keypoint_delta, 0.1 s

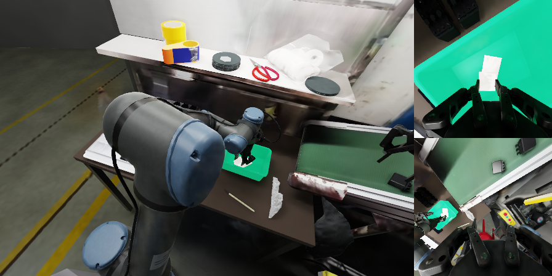R 494 375 235, 0 100 0, 50 0 -86, 60. L 187 739 497, 0 100 1, 64 0 -77, 40. Camera 778, 2 75 66, 100 -3 0

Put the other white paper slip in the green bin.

R500500500498500504502500496 L500501500479500524521501474
